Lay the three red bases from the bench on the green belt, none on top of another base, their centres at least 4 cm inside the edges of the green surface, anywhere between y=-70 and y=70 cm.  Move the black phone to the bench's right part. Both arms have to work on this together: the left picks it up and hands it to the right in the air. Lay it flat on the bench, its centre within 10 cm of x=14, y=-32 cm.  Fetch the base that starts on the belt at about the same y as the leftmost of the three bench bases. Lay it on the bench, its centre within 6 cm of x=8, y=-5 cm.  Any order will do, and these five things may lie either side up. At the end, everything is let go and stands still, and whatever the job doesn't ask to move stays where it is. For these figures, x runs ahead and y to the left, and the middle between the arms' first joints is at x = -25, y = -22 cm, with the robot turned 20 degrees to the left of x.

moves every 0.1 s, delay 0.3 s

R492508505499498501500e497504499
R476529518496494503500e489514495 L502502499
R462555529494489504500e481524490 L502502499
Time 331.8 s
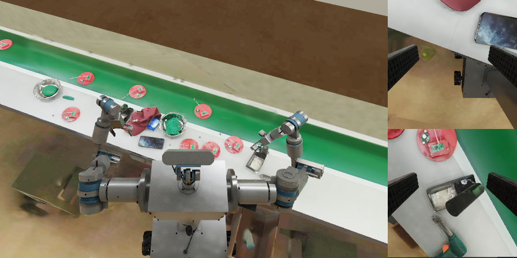C562 R598797385493597523579491561092e639774343 L397810400501600498600499502093e378778355

R459576530494487502500e477529485 L501502499
R468580521495488499500e478526484
R482558510497492498500e485517488
R494524503499497499500e494506495
R502504501
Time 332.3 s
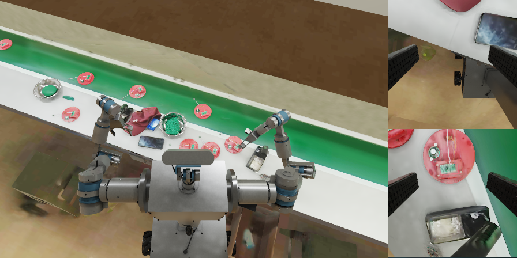C562 R583818396485598515569499573092e633782340 L397810400501600498600499502093e378777356

R503500500
R503500500
R502500501
R502500501
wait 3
R501505500500500500489
R501510501500500500489
R501507501500500500492
R501507500
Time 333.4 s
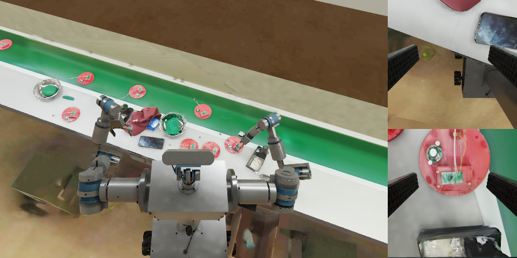C562 R578833398486598511563500577091e629787336 L397810400501600498600499502093e378778355

R501510500
R501508500
R501506501
R501507501
R500504500500499500465
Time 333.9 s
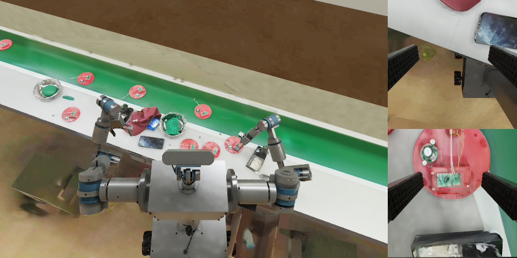C562 R579837399485598512563500577081e630788334 L397810400501600498600499502093e378778355

R500501500500499500465
R500500500500500500476
R500500500500500500483
R500501500499500500483
R500501500499500500483
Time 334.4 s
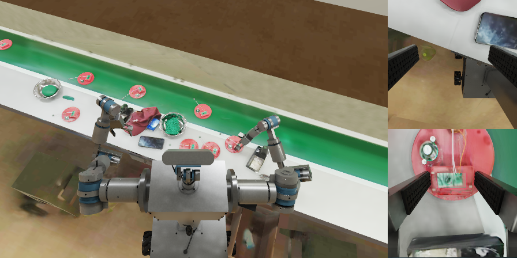C562 R579839399485598512563500578063e630788333 L397810400501600498600499502093e378778355

R500495500
R500490499
R500488500
R500488501
R500488500
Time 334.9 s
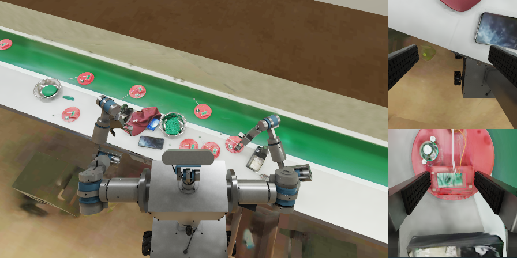C562 R580838398486598510563501578063e630788334 L397810400501600498600499502093e378778355

R500488500
R500494500
R499498500
hold
hold
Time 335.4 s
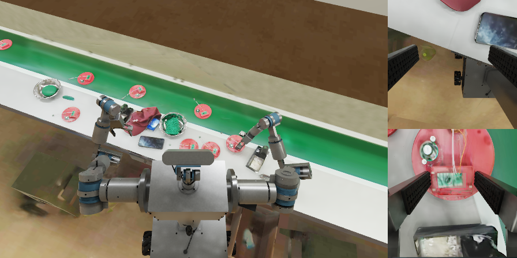C562 R580833398486599510563501578063e630786337 L397810400501600498600499502093e378778355

hold
R503501508500504500490e499499502
R512503528501513500490e497497508
R524507549501522500490e494495514
R534510558500528500490e492492518
R537511555500528500490e492491519
R534511544500523500490e494492515
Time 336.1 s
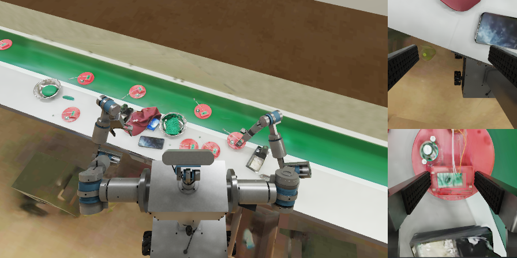C562 R583834406487598512573501569063e629785339 L397810400501600498600499502093e378778355

R523507526500515500490e496495510
R509502510500506500490e498498505
R501501502
hold
hold
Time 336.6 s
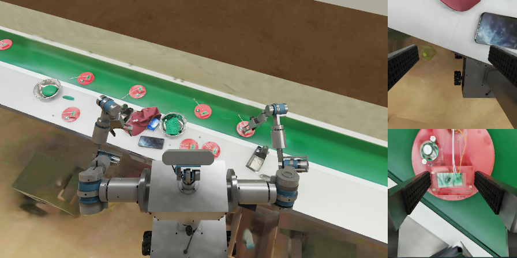C562 R599839427493598516593500536063e626782346 L397810400501600498600499502093e378778355

hold
R500505500
R500511500
R500509500
R500506499
R500503500500500500520
R500501500500500500520
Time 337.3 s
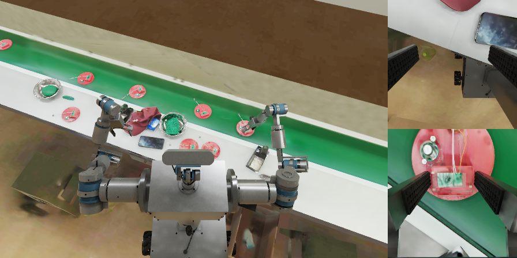C562 R599840429493598517594501535063e626782346 L397810400501600498600499502093e378778355

R500500500500500500517
hold
R500494500
R500488500
R500487500
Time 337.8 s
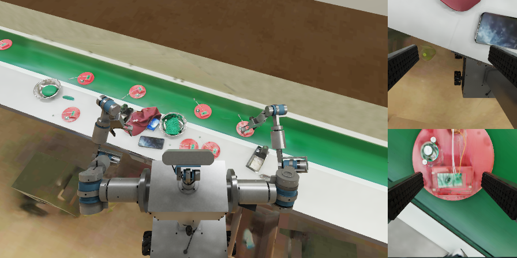C562 R599841429493598517594501534081e626783345 L397810400501600498600499502093e378778355

R500487500
R500486500
R500486500
R500486500
R500486500
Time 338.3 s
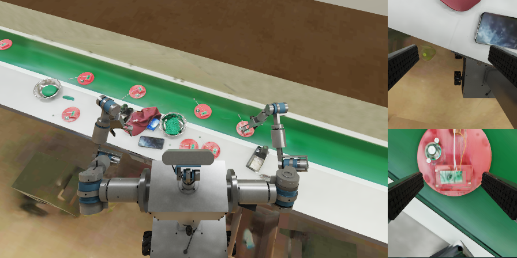C562 R599837428493598516594501535081e626782347 L397810400501600498600499502093e378778355

R500492500
hold
hold
hold
R488502499499496500500e494501503
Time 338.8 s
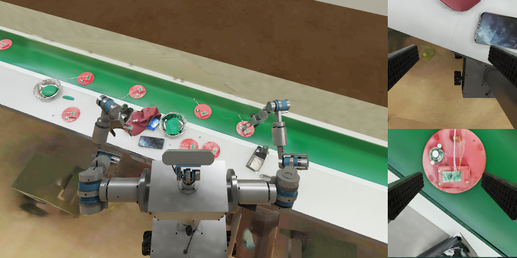C562 R598831428493598516594501535081e626780349 L397810400501600498600499502093e378778355

R456507497498487500500e479503509
R417511491498476501500e462506514
R386511480498467502500e447507515
R368507468499461502500e435505515
R366501458500458501500e429502512
R374495450501459500500e430498508
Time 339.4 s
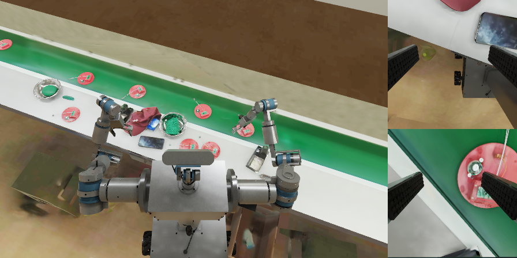C562 R574834425489599512582502558081e614781353 L397810400501600498600499502093e378778355

R393492449502463500500e438495503
R421491456503471501500e453495499
R453494472502483500500e472497498
R482498489501494500500e488498499
R497499498
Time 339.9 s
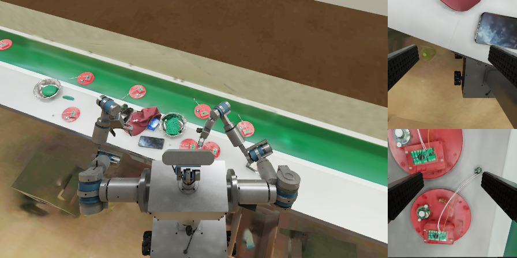C562 R511833401482598502524502597081e582781358 L397810400501600498600499502093e378778355

hold
hold
hold
R500505499
R500509499
